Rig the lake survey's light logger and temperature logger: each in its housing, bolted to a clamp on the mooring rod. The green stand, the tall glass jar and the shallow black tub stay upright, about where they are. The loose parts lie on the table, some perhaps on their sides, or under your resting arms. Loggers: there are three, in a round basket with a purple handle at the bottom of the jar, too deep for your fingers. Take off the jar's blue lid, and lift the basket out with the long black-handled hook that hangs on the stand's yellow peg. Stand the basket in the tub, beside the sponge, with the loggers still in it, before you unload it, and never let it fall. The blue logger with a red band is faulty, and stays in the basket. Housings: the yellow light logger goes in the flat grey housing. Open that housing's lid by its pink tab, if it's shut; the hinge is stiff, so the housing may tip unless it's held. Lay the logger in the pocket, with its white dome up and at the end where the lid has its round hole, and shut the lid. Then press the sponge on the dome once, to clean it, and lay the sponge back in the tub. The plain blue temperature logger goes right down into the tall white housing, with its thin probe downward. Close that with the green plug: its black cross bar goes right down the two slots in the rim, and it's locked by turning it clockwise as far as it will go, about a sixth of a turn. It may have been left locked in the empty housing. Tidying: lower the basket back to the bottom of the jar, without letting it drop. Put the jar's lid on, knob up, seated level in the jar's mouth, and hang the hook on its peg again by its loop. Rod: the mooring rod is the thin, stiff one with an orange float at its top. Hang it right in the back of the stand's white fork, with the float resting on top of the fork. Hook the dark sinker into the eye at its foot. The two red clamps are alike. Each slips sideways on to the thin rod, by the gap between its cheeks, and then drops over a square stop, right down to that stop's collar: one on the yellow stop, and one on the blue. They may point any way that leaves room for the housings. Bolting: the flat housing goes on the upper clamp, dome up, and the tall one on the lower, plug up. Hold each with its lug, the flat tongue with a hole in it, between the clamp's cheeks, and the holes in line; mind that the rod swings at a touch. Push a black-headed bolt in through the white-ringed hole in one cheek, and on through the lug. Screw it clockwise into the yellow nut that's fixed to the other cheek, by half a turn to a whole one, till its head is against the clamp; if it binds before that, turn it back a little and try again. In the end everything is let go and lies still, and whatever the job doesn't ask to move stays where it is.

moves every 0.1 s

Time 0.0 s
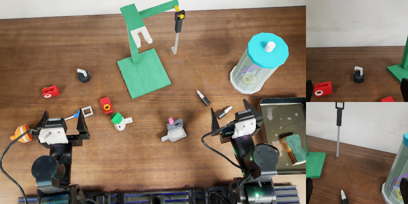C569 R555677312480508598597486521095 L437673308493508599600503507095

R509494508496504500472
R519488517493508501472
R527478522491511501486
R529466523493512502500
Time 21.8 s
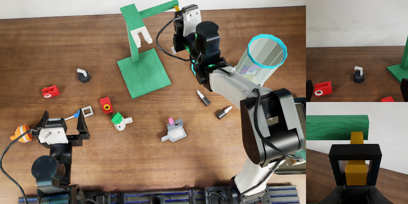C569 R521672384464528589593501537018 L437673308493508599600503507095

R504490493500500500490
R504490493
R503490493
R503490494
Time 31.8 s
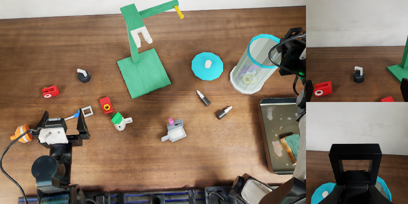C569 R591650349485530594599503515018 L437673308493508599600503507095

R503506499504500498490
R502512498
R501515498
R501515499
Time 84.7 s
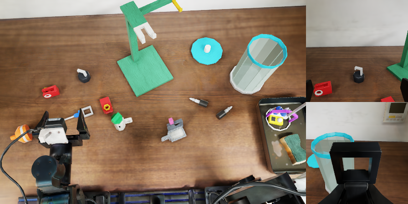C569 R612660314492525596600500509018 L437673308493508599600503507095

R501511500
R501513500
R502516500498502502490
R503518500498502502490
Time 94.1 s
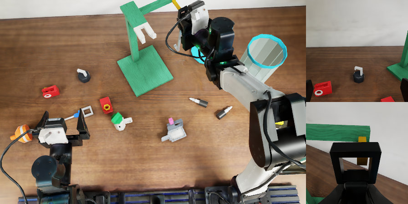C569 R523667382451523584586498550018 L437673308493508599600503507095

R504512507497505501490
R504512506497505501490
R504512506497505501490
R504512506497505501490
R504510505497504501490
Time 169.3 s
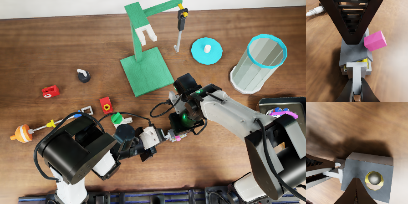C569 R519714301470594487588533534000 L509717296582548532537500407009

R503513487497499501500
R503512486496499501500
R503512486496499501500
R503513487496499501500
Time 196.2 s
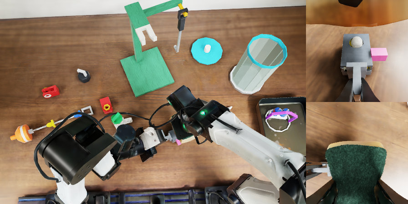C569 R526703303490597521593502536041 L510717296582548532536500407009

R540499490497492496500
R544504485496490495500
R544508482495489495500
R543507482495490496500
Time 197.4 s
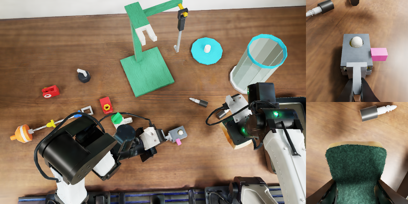C569 R565696296495599516593499537041 L510717296582548532536500407009

R528505485496500502500
R536503484496502502500
R522503490498499502500
R522501493499498502500
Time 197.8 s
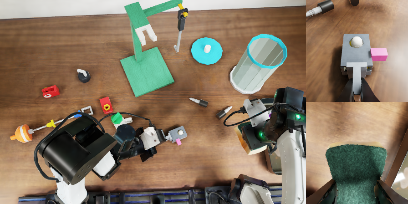C569 R575696291495599514595500530041 L510717296582548532536500407009

R527500493500500502500
R536499491500502502500
R523501494499499503500
R523503495500497503500
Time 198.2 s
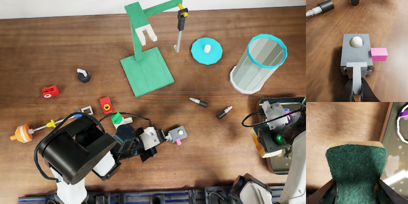C569 R586695288496599515597500523041 L510717296582548532536500407009

R528505494501497503500
R536505492502498503500
R524505496502496503500
R524507498503494502500
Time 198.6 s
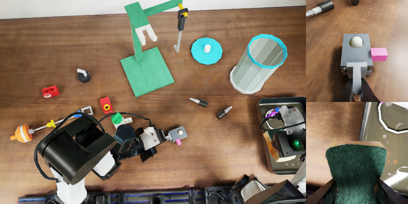C569 R597696285495598517598502520040 L510717296582548532536500407009

R529510497504493502500
R537513495504494502500
R524511497503493502500
R522513498504491501500
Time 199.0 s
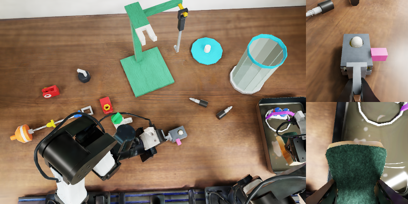C569 R607698283494598520598501522040 L510717296582548532536500407009

R527516497505491501500
R528518497504492501500
R515524499503492502500
R503529502502493502500
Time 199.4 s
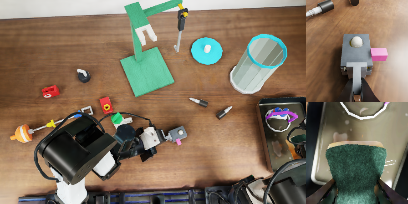C569 R617702282497597523596497527040 L510717296582548532536500407009

R496534501501495504500
R487539497499497507500
R485534496499499508500
R486530496499499507500
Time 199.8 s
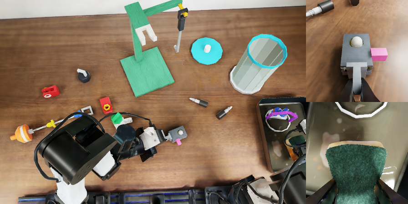C569 R619710283497597524596496529040 L510717296582548532536500407009

R487528497499499506500
R486527497499499507500
R485525496499499507500
R486523496499499506500
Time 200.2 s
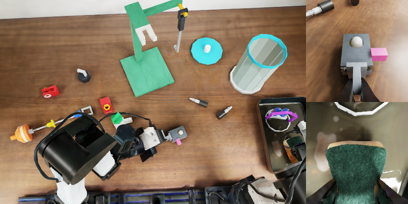C569 R619714283497597524596495529040 L510717296582548532536500407009

R485521496499499506500
R485521496499500507500
R485522496499500507500
R485522496499500507500
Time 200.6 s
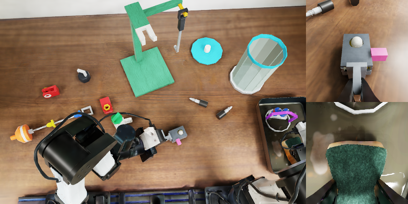C569 R619716283498597524595495529040 L510717296582548532536500407009

R484519496499500507500
R485516496499499507500
R485514496499500506500
R486514496499500506500
R486514496499500506500
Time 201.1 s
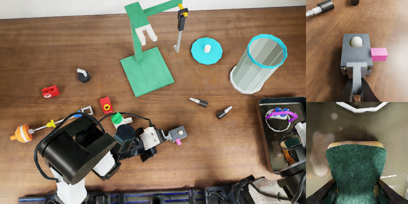C569 R618718282497597524596496529040 L510717296582548532536500407009

R486513496499500506500
R488511497499500505500
R493506499500500503500
R496503500
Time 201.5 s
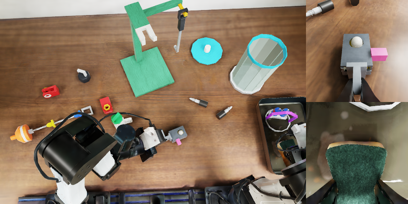C569 R616720282493597523596500529040 L510717296582548532536500407009

R497502499
R498501499
R499501499500500501505
R500501499500500500540 L500500500500500500540
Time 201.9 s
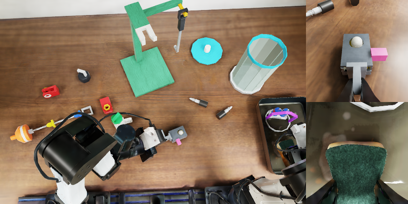C569 R615721282492597524596501529049 L510717296582548532536500407015

R500501499500500500540 L500500500500500500540
R500500500500499500532 L500500500500501500528
R502499500500499499512
R502499501500499499506
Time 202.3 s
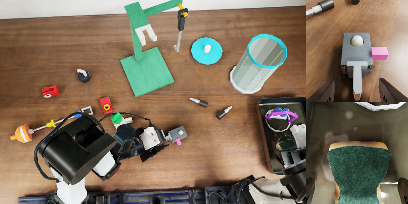C569 R615721282491597524596501530090 L509718296582548532536500407049

R502499501
R502499500
R502499500
R502499501
R502499501
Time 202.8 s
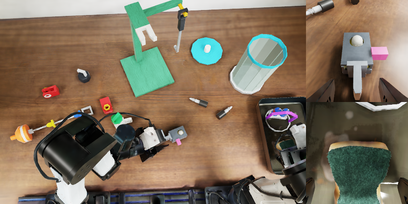C569 R615721282491597524595501530090 L509718296582548531536500407049

R502499500
R502499501
R502499500
R502499500
hold
hold
R502499501
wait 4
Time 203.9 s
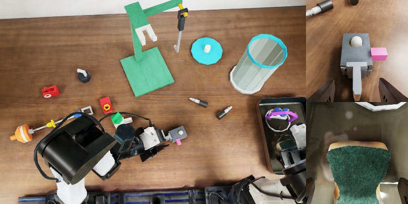C569 R615721282491597524595501530090 L510717296582548531535500406049

hold
hold
hold
hold
R505494502501501498500 L495499500500498500528
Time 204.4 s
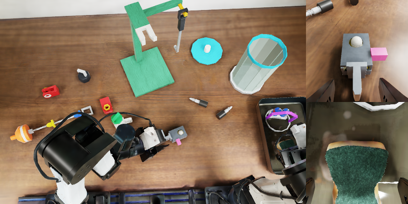C569 R615721282492597524595501530090 L509717296582548531535500406056

R510488504502501496500 L489497499500497500528
R512480502502500495500 L483488497502498499513
R511475500502500494500 L478478493504499498500
R508471497502500495500 L477472491505500497500
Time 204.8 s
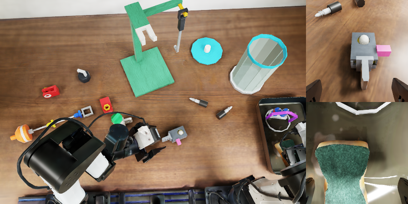C569 R619716283496597525595496530090 L504713297581547535539501408076

R505469495501500496500 L477471488506501497500
R499476493500500499500 L477468491508503500500
R494483492499499502500 L479464495510504502500
R490489491499499504500 L481457500514505502500
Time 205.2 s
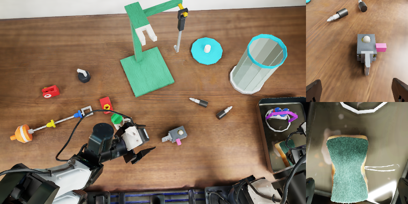C569 R618710280494597524596499529090 L495705295580548537540505408076

R492492493499499503500 L488463502514505501500
R496493496 L484475497508505504500
R498494498 L475489489500504507500
R499494499 L468493484498504508500
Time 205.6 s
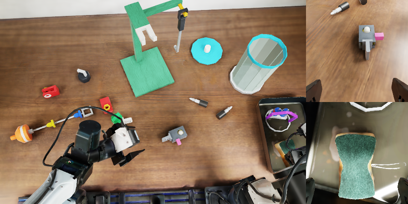C569 R616709279491597523596502529090 L486701292576556535539504408076

R499495499 L478488490503505505500
R499495499 L478487495503504504500
R499495499 L471490496499502505500
R500495499 L465491497497501506500
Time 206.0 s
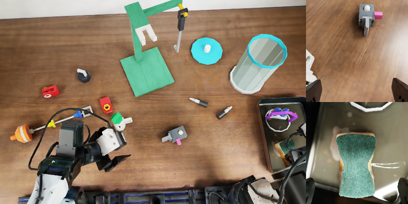C569 R616708279492597523595501530090 L475701288570565531542497409076

R500497499 L477489501503504504500
L479489513509506501500
L476493519508505499500
L471494524508504498500
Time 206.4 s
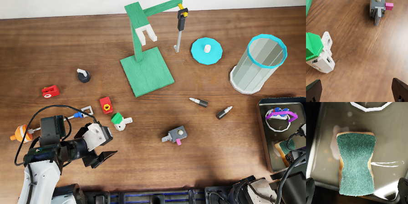C569 R616708279492597523595501530090 L465699292568567531544497410076

L474495529510509495500
L478496531511513493500
L483498530511515492500
L492497520511512494500
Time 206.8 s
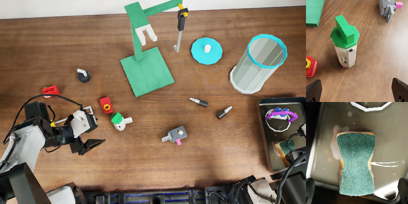C569 R616708279492597523595501530090 L456700301574561527537496407076

L499500517510513493500
L503503515507514490500
L503504514505512491500
L507504510507508494500
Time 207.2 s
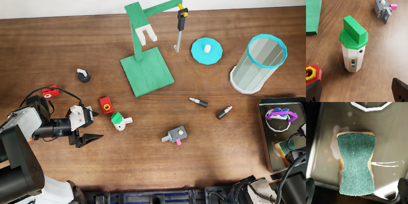C569 R616708279492597523595501530090 L456702305581555520526497403076

L510502506506504496500
L512503503503502497500
L514505500500502496500
L516507496497501496500
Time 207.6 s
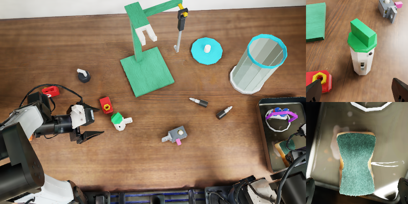C569 R616708279492597523595501530090 L456703308581554523523506403076

L517508494495500495500
L517508493494500495500
L514506492494500495500
L512505492494500495500
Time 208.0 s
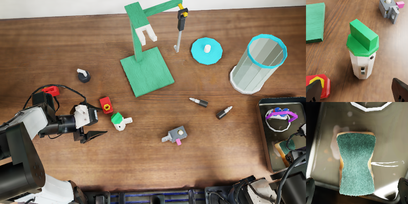C569 R616708279492597523595501530090 L458704309581553523524505403076

L510504492495500496500
L510503492495501496500
L509503492495501496500
L509503492496501496500
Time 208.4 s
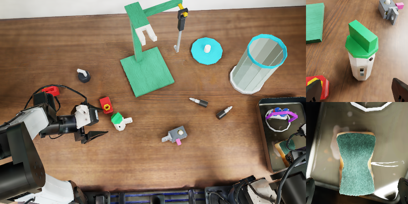C569 R616708279492597523595501530090 L459705308582553522524503403076

L507503494496501497500
L505502496497500498500
L502500498
hold
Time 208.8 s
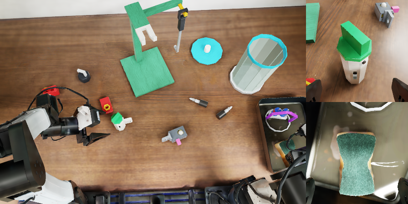C569 R616708279492597523595501530090 L461705307583552520524499403076

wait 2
L501500500
L502499499
L511507491495495500500
L517513484490492499500
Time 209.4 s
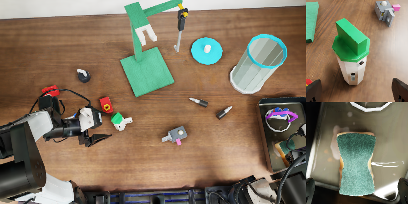C569 R616708279492597523595501530090 L463708305583552521525499403076

L519513480485490498500
L513510495490491499500
L508508509497493501500
L504507514500495502500
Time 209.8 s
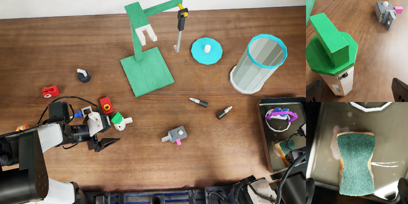C569 R616708279492597523595501530090 L468711304582551524531496405076

L502508511499496503500
L502509508499497503500
L503509506499498503500
L503508506500498503500
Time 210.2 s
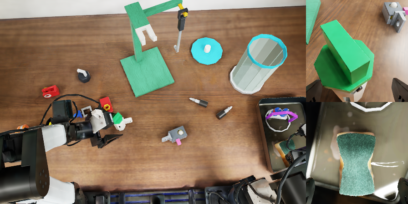C569 R616708279492597523595501530090 L470712308582551527532499405076

L503507506500498503500
L502507506500498503500
L501507506500498503500
L500507504499498503500
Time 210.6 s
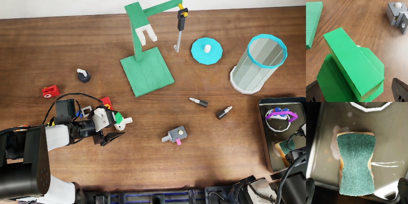C569 R616708279492597523595501530090 L471712310581550529532502405076

L499506502498498503500
L498506501498498503500
L497505501499499503500
L497505501500499503500
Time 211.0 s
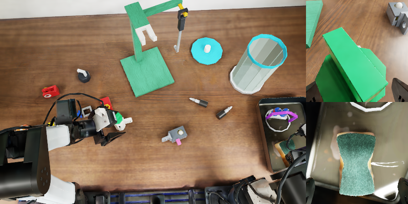C569 R616708279492597523595501530090 L472713310581551529533501406076

L497505501
L497504501
L498503501
L499502501
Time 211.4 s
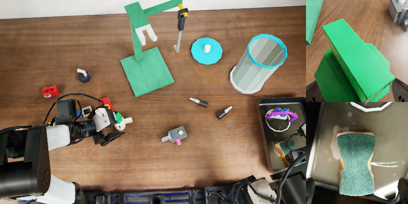C569 R616708279492597523595501530090 L471714310580553529534501406076

hold
hold
L500499500500500500460
L500499500500500500460
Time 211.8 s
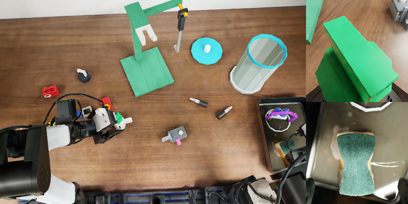C569 R616708279492597523595501530090 L471714310580553530534502406047

L500499500500500500460
L500499500500500500462
L500499500500500500466
L500499500500500500466
